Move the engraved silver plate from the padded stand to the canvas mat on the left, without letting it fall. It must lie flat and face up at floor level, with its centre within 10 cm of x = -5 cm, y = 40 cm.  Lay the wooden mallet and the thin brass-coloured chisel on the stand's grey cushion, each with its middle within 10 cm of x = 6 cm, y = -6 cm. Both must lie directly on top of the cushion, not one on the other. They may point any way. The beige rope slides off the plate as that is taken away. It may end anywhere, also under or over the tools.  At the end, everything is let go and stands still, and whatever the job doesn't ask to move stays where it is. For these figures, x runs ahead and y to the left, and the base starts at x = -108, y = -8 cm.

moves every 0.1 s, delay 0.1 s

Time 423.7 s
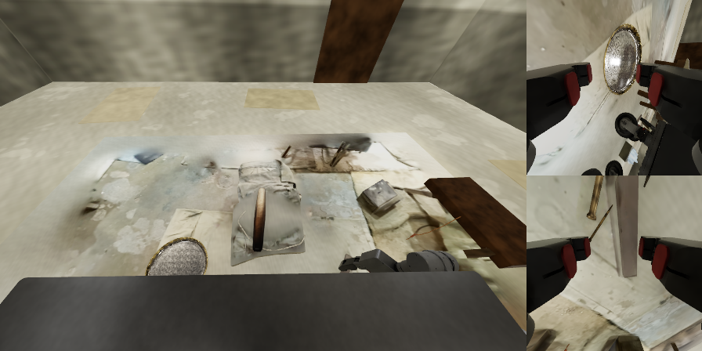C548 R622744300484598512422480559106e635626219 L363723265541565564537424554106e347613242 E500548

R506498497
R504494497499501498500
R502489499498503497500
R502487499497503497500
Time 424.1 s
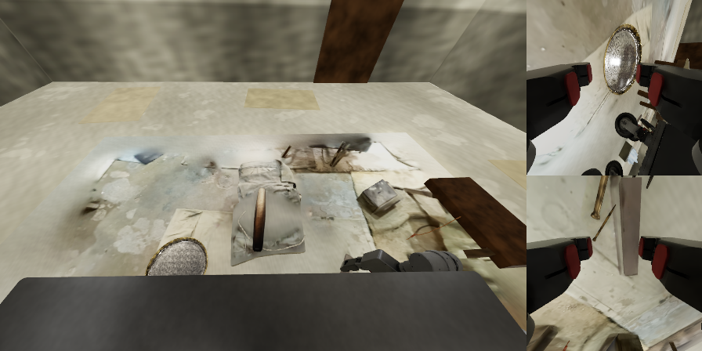C548 R624741298486598511423483561106e635626219 L363723265541565564537424554106e347613242 E500548

R502486499497503497500
R502488500498503498500e494504506
R502495500e494503502
hold
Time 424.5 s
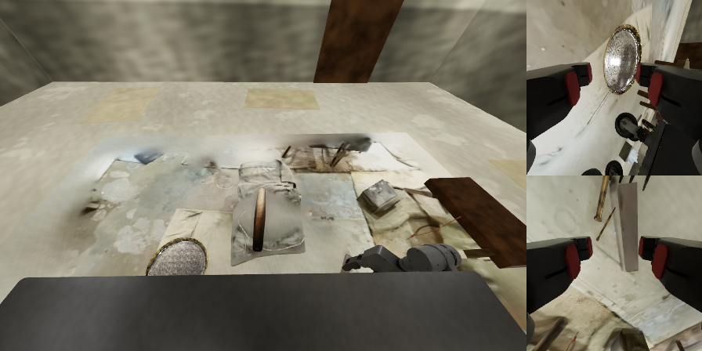C548 R624737298490599508425487564106e634627221 L363723265541565564537424554106e347613242 E500548

hold
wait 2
R502500494498506501478
R503501489495513502478
R502501492496510501500
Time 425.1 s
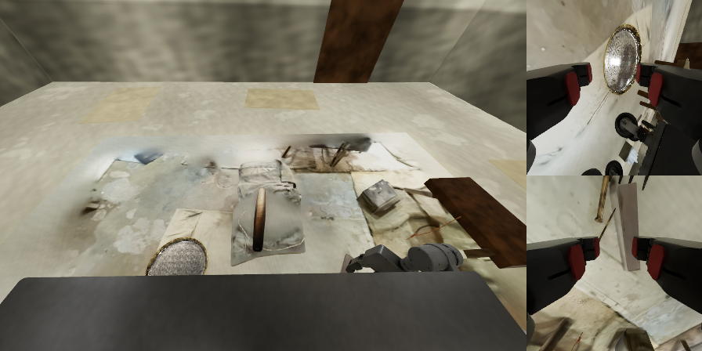C548 R625737296489599506431488571084e633627221 L363723265541565564537424554106e347613242 E500548

R501501491497509501482
R502501488496512502476
R502501491496509501500
R501501490496509501483
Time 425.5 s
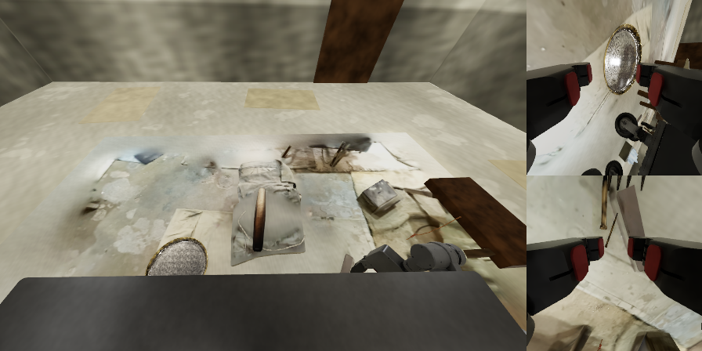C548 R627737292489599502442491581065e631628222 L363723265541565564537424554106e347613242 E500548

R502501488496513502476
R502501491497509501505
R501500491496509501484e493504503
R501501488495513502475
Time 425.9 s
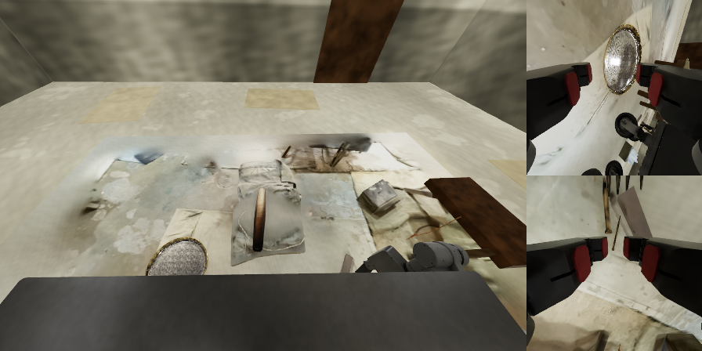C548 R627737288487599499455495589025e630629222 L363723265541565564537424554106e347613242 E500548

R501501491497509501500
R501500492497509501482
R502501488496512502486
R501503493497507501500
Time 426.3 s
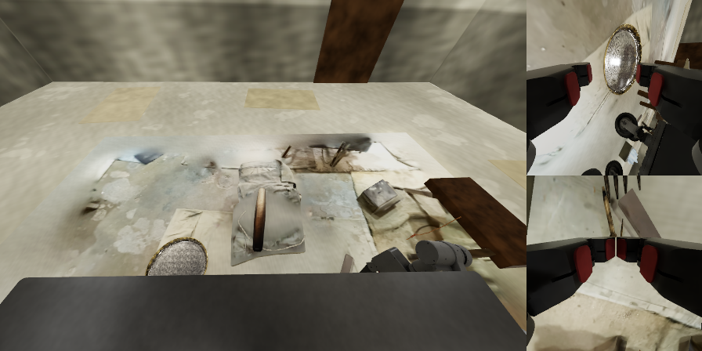C548 R628737283484599496470499595001e628630223 L363723265541565564537424554106e347613242 E500548

R500504499
R500507500
R500509500
R500509500
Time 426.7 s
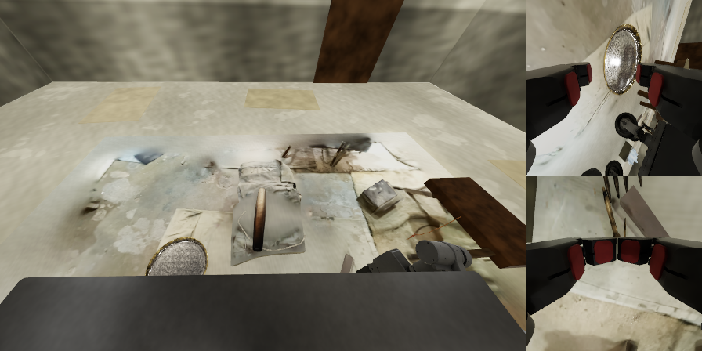C548 R628740283484599494473501596000e628630224 L363723265541565564537424554106e347613242 E500548

R500508500
R500508500
R500507500
R500506500
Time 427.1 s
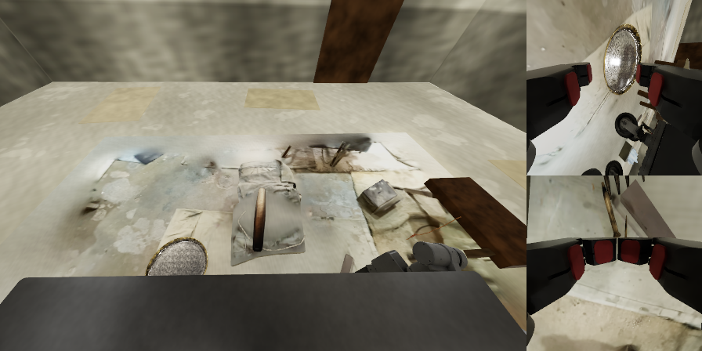C548 R628743282484599494473501596000e627630224 L363723265541565564537424554106e347613242 E500548

R500506501
R500506501
R500505501
R500504500
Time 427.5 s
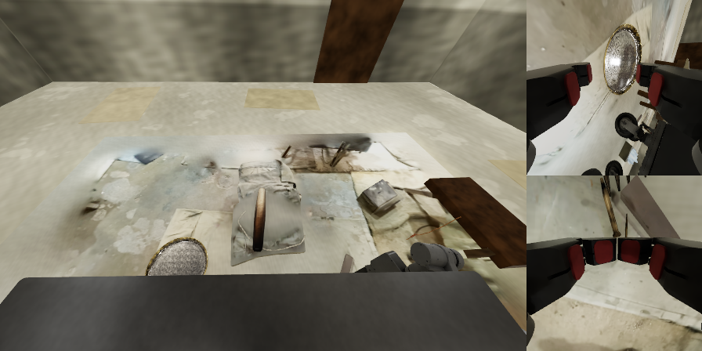C548 R628745283484599494473501596000e627630224 L363723265541565564537424554106e347613242 E500548

R500505500
R500505500
R500505500
R500503500
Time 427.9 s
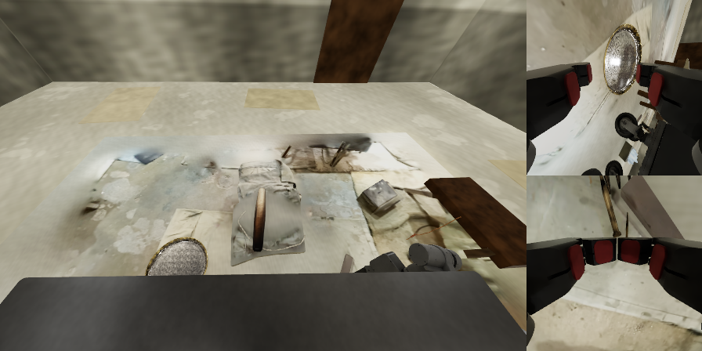C548 R628747282484599494473501596000e627630224 L363723265541565564537424554106e347613242 E500548

R500503500
R500504501
R500504500
R500504500
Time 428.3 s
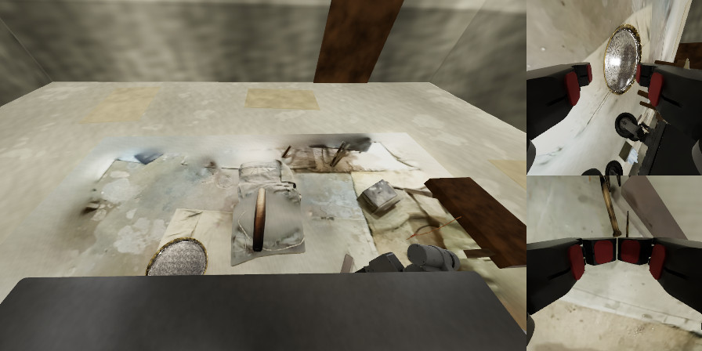C548 R628749283484599495473501596000e626631224 L363723265541565564537424554106e347613242 E500548

R500504500e495502501
R500502501e495502501
hold
hold
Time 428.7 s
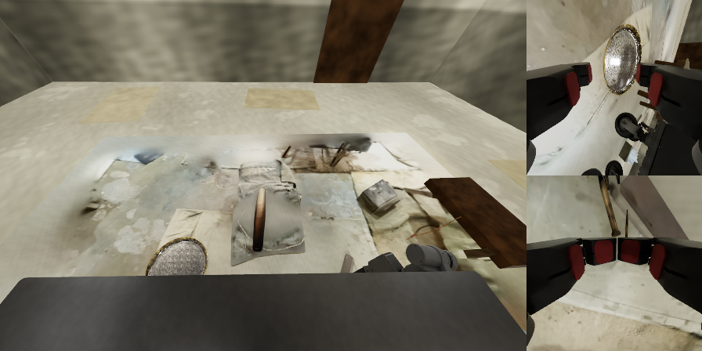C548 R628750283484599495472501596000e625631225 L363723265541565564537424554106e347613242 E500548

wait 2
R500502500
R500504500
R500505499
R500503500
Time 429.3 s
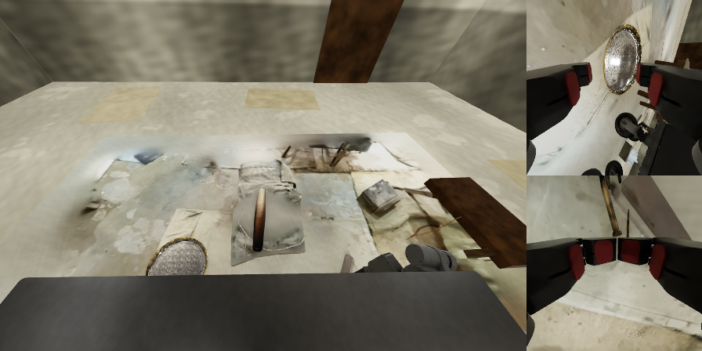C548 R628751282484599494472501596000e625631225 L363723265541565564537424554106e347613242 E500548

R500503500
R500504501
R500503500
R500502500
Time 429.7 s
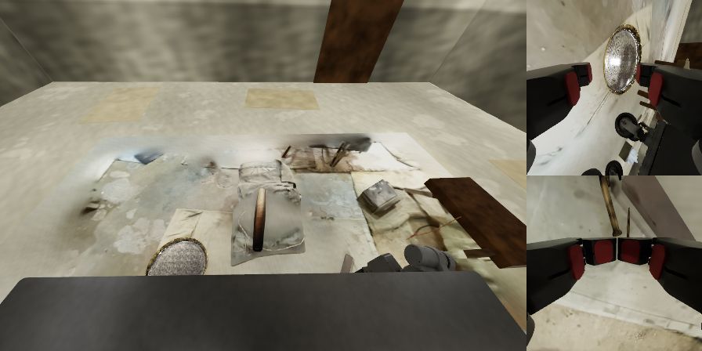C548 R628752283484599494472501596000e625631225 L363723265541565564537424554106e347613242 E500548

R500503500
R500502501
hold
hold
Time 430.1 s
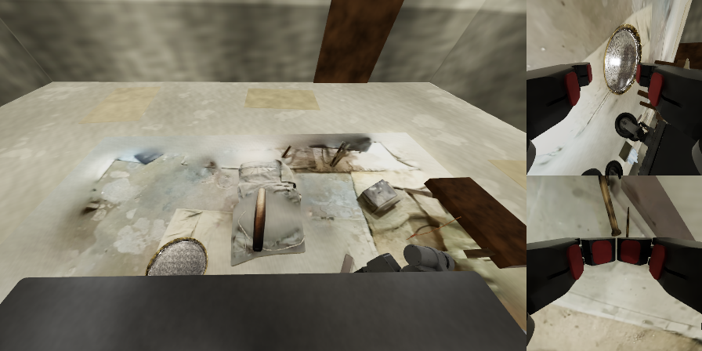C548 R628752283484599495471501596000e625631226 L363723265541565564537424554106e347613242 E500548

hold
R501501500
R502502500
R503502501
R503501501
R503501501
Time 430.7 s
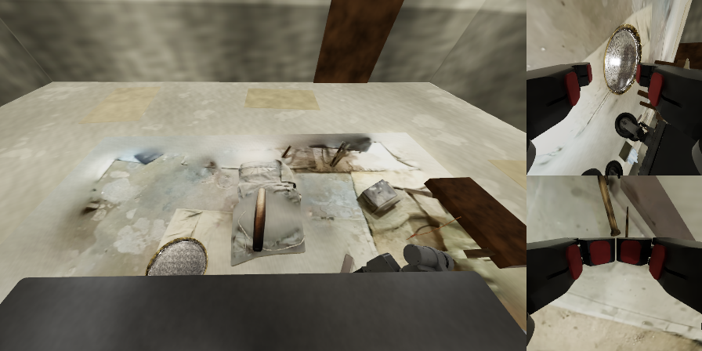C548 R628753284483598495471500596000e625631226 L363723265541565564537424554106e347613242 E500548

R504501501
R503501501
hold
hold
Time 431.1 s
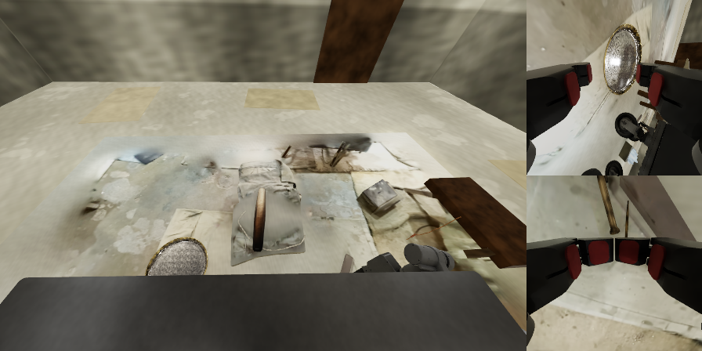C548 R628753284483598495471500596000e626631227 L363723265541565564537424554106e347613242 E500548

hold
R502500501500500502500
R503500501499500504500
R503500501499501505500
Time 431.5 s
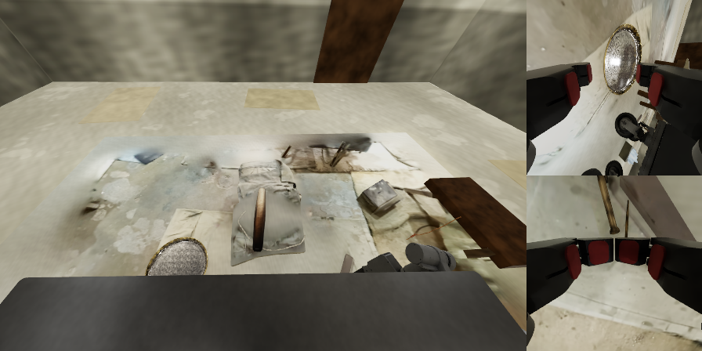C548 R628753284480598494471500596000e628631229 L363723265541565564537424554106e347613242 E500548

R503499502499501507500
R503499502498501508500
R503500502498501507500
R502500502499500504500
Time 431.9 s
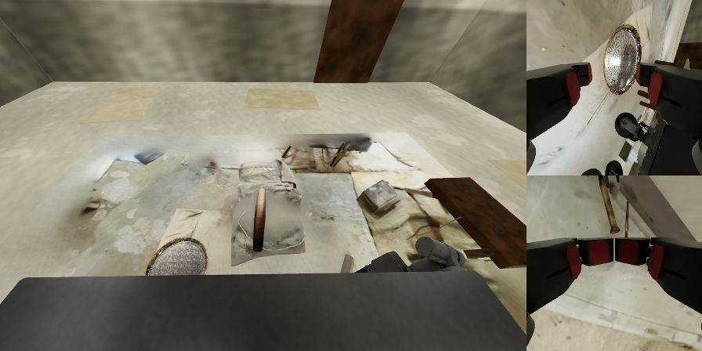C548 R629753284469595491471500596000e632630235 L363723265541565564536424554106e347613242 E500548

R502500502
R502500502
R501501501
hold
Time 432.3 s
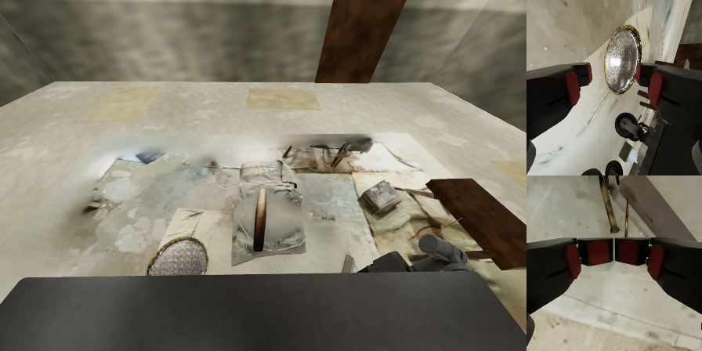C548 R629753283468594490471500596000e634629237 L363723265541565564537424554106e347613242 E500548

R501501501
R502501501
R502500502
R501500502
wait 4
R501501502500502499500
R501501503500504499500
R501501504500505499500
R499501504500504500500
R499501505501504500500
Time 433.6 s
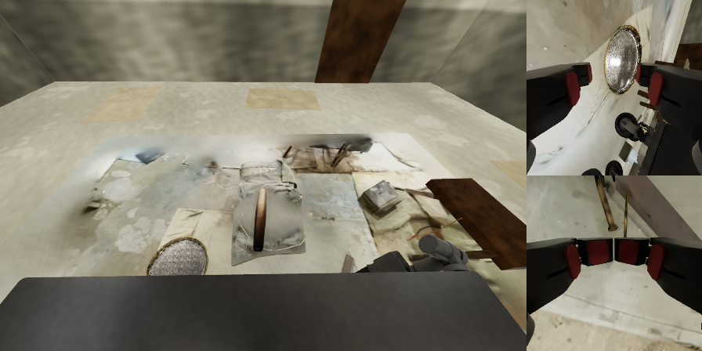C548 R630753284469595491476501597000e634629236 L363723265541565564537424554106e347613242 E500548

R500500505501504500500
R500501503
R500501502
hold
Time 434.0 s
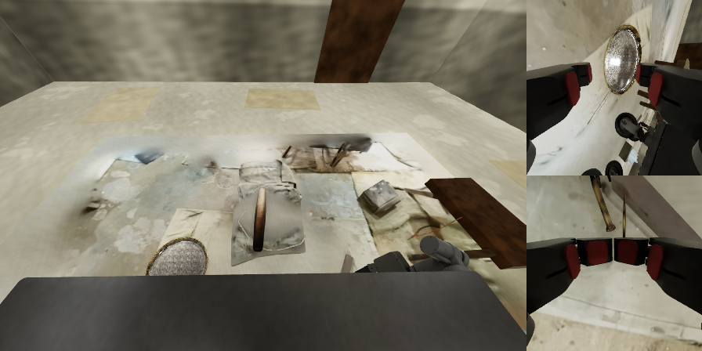C548 R629753285468595493479500598000e633629236 L363723265541565564537424554106e347613242 E500548

hold
R500500502500504500500
R500500503500507500500
R500501503500507500500
R499501504500507500500
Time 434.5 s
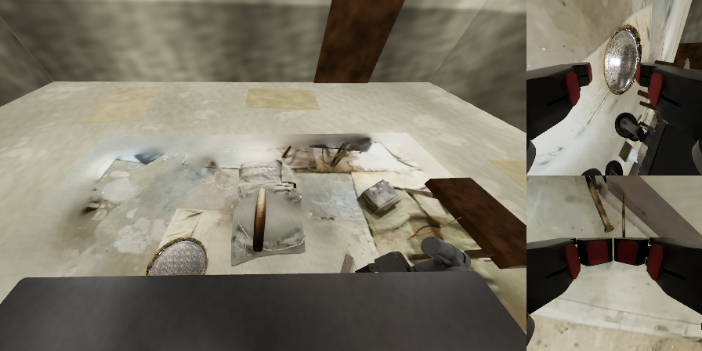C548 R629753286468594495486501599000e632630235 L363723266541565564537424554106e347613242 E500548

R499501504500507499500
R499501504500507499500
R500501503500508500500
R500500503500508500500
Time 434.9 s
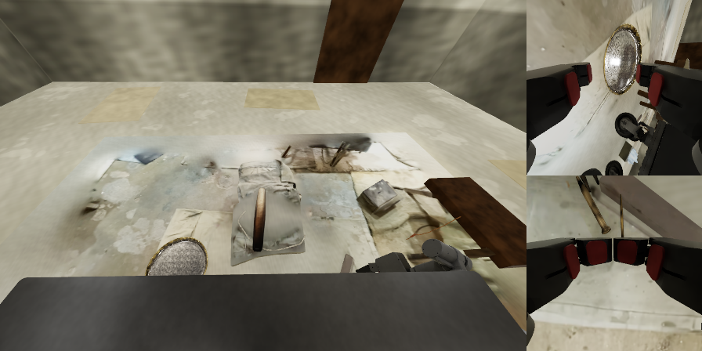C548 R628753287468595498497501600000e631630233 L363723265541565564537424554106e347613242 E500548

R500500503501504500500
R500501502
hold
hold
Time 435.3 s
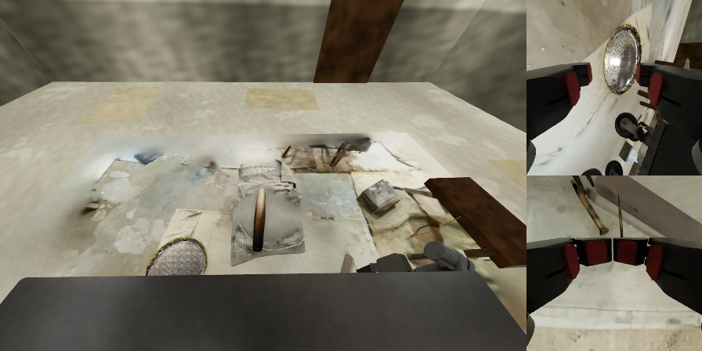C548 R628753287468595500501501600000e630631231 L363723265541565564537424554106e347613242 E500548

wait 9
R501500503500504500500
R501500504500507500500
R500501504500509500500
R500501504500509499500
R500501504500508499500
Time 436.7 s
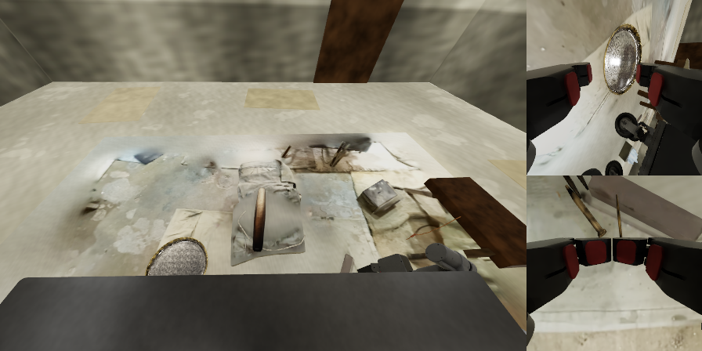C548 R628753288468595503512501599000e629631230 L363723265541565564537424554106e347613242 E500548

R501501504500508500500
R501500504501509500500
R501500505501509500500
R500501503500505500500
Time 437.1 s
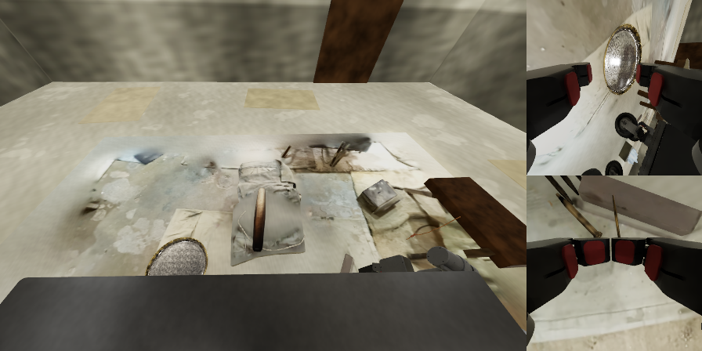C548 R628753289468595507524501597000e627632228 L363723266541565564537424554106e347613242 E500548

hold
hold
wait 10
R502500503500503500500
R502500504500506500500
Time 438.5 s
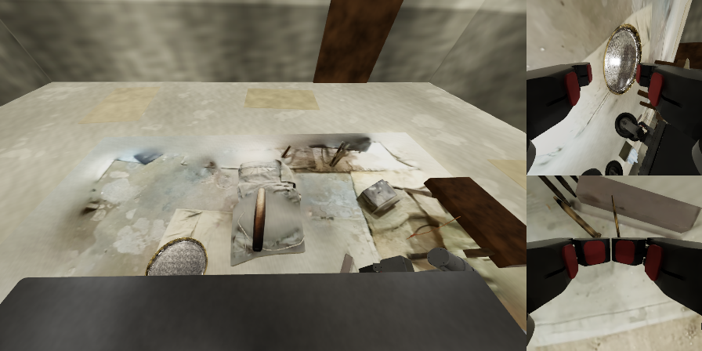C548 R628753290468595507526501596000e626632226 L363723265541565564537424554106e347613242 E500548

R501501504500508499500
R502501505501508499500
R502501504501508500500
R502501504500508500500 B500500506
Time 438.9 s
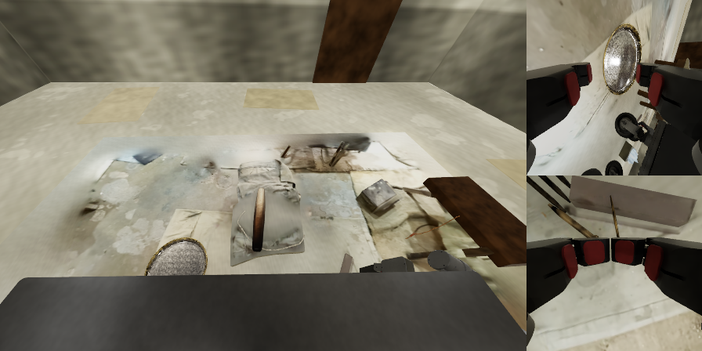C548 R627753291469594512537501593000e623632225 L363723266541565564537424553106e347613243 E500548

R503500505500508499500 B500500508
R502500505500508499500 B500500509
R502501503500504500500 B500500510
B500500509
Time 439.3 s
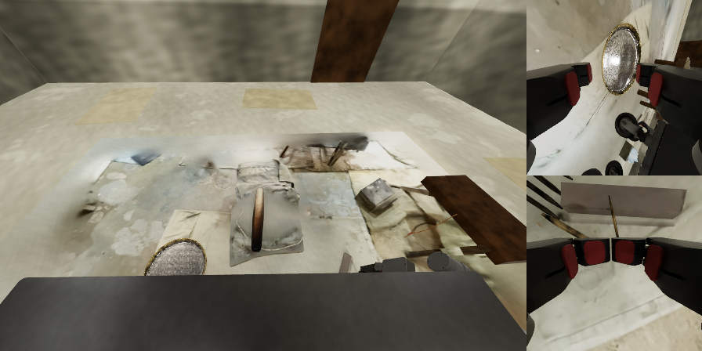C548 R627753293471595514546501589000e621633224 L363723266541565564537424554106e347613242 E500548

B500500509
B500500507
B500500506
hold
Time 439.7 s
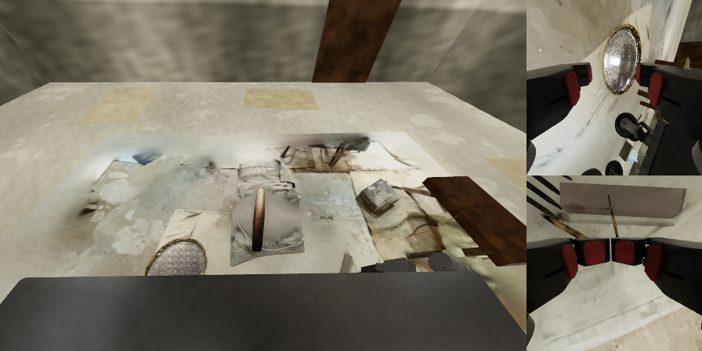C548 R628753293471595514546501589000e621633224 L363723265541565564537424554106e347613242 E500548

B500500506
R500500499 B500500509
R499499497 B500500508
R499499498
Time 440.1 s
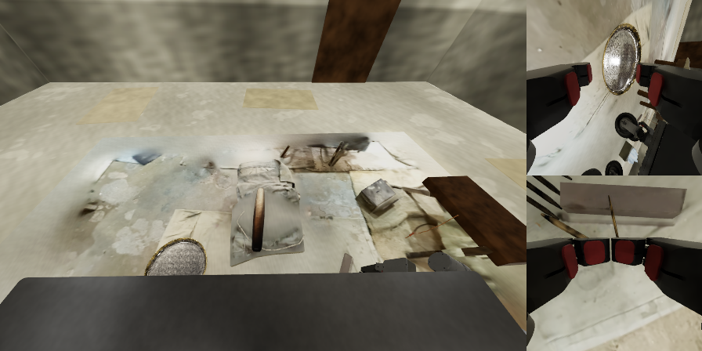C548 R628753293471595514546501589000e621633224 L363723265541565564536424554106e347613242 E500548

R497499498
R498498498
R499497499
R499495500
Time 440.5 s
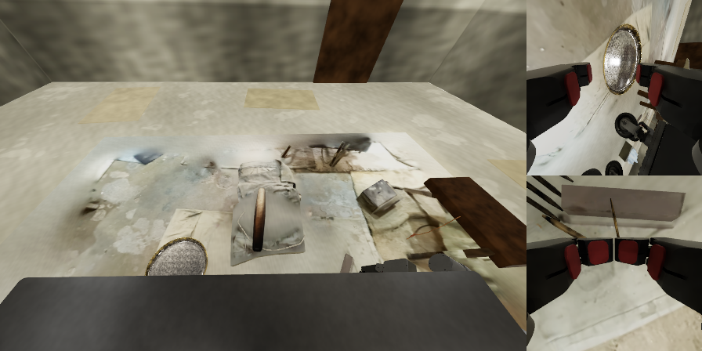C548 R628752293472595515546500589000e620633222 L363723265541565564537424554106e347613242 E500548

R499493500
R501490499
R501487499
R501490499
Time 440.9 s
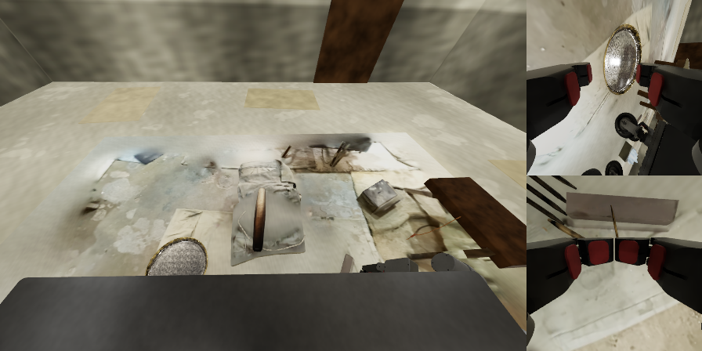C548 R627748292471595515546500589000e621632221 L363723266541565564537424554106e347613242 E500548

R503491499
R504489497
R504488498
R502493499
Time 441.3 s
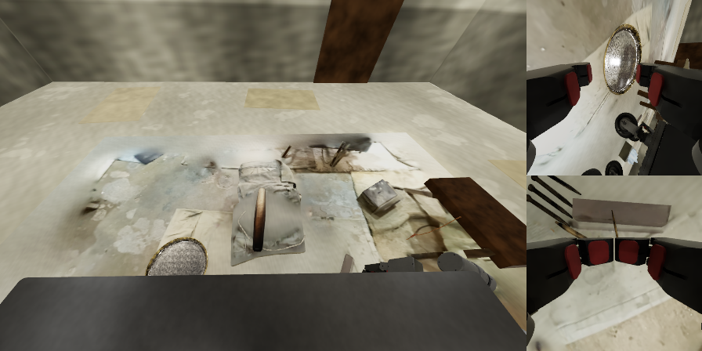C548 R628743291471595515546500589000e621632221 L363723266541565564537424554106e347613242 E500548

hold
hold
hold
R498495501499499497500
R496490502497498493500
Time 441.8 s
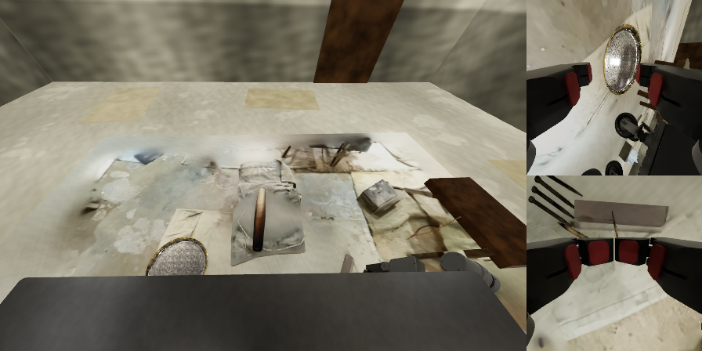C548 R629742291474595514546500589000e621632221 L363723266541565564537424554106e347613242 E500548

R496489502497497493500
R494492504497496493523
R494495504495496491523
R495497504496496492540
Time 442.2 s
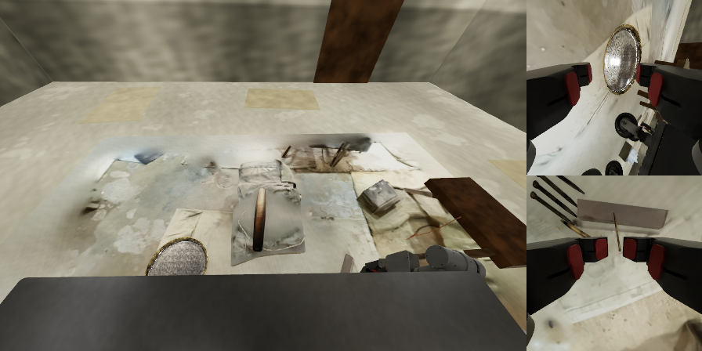C548 R627738292484599507541500591028e617633222 L363723266541565564537424554106e347613242 E500548

R495499504497497494530
R496500503497498494509
R498501500498498495500
R497501502498498495528
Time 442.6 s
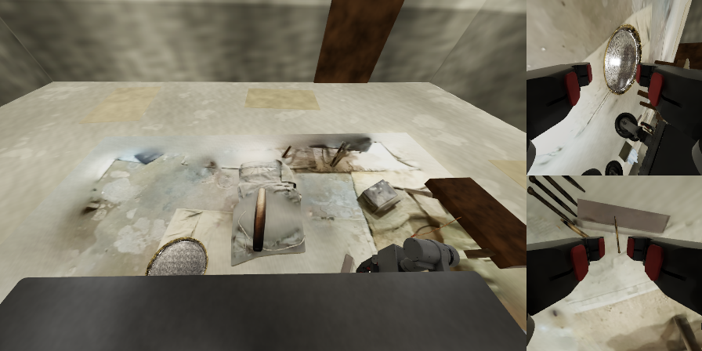C548 R625738293493600503537500593050e613634226 L363723266541565564537424554106e347613242 E500548

R497501502498498495532
R497501503498498495507
R496501502498498495500
R499503501499499497526
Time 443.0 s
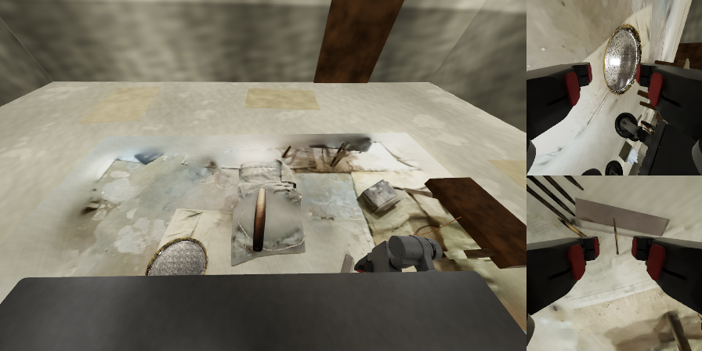C548 R624738294500600500535499594074e611634228 L363723266541565564537424554106e347613242 E500548

R500504501500500500529
R500503500500500500506
R500502500
R500502500
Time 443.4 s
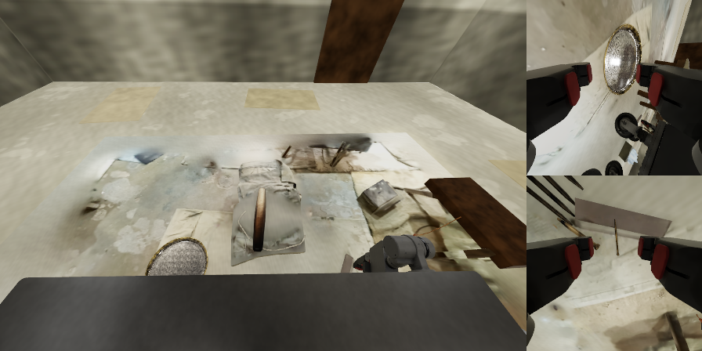C548 R624740294501600500535500594106e610634228 L363723266541565564537424554106e347613242 E500548

hold
hold
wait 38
R499504501500500500482
R498507502500500500482
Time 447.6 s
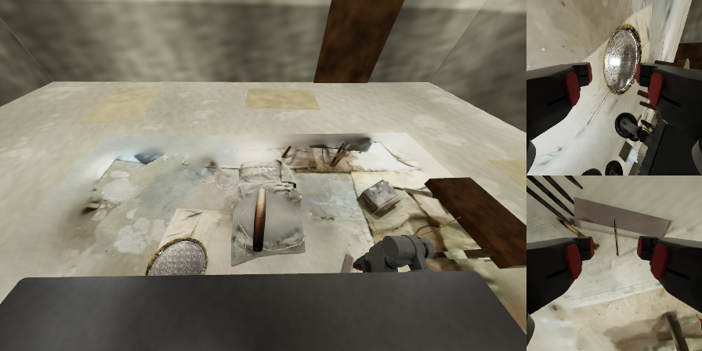C548 R624741294501600500535500594087e610634228 L363723266541565564537424554106e347613242 E500548

R499506501
R499506501500500500488
R499506501500500500481
R499505501
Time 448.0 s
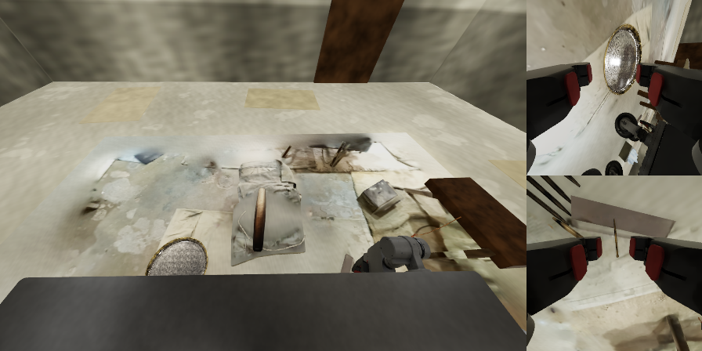C548 R623743295501600500534500594060e609635229 L363723266541565564537424554106e347613242 E500548

R500505501500500500489
R500505501500500500481
R500503500
R500502500500500500491
